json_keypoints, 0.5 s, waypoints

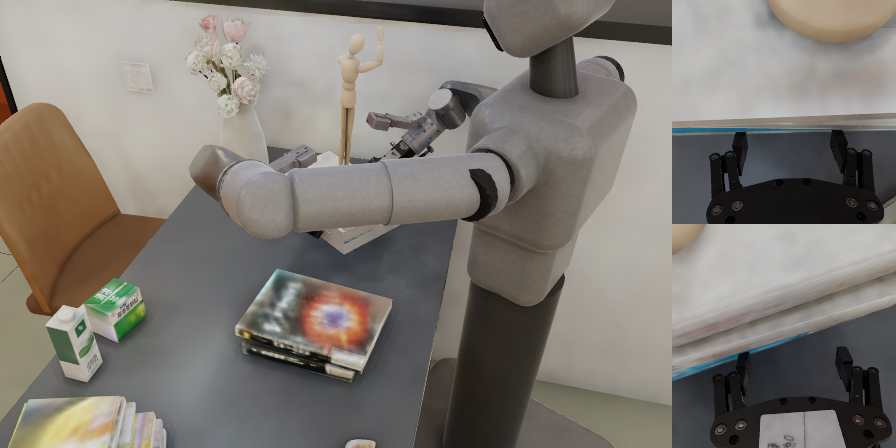R 398 -64 86, 37 70 -61, 88 -47 0, 70. L 404 139 95, -13 -66 -74, -98 19 0, 70. Camera -317 921 892, 50 -62 -60, -78 -63 0
{"right": {"points": [353.0, -148.1, 159.0, 358.1, -42.8, 86.2, 437.5, -84.7, 86.4]}, "left": {"points": [419.4, 218.7, 183.4, 360.0, 147.8, 94.7, 448.1, 130.7, 94.7]}}

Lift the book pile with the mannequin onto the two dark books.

{"right": {"points": [345.8, -110.2, 172.7, 340.7, -0.7, 106.5, 424.1, -33.8, 106.1]}, "left": {"points": [390.0, 226.3, 192.2, 332.3, 149.8, 107.2, 420.8, 134.5, 108.3]}}
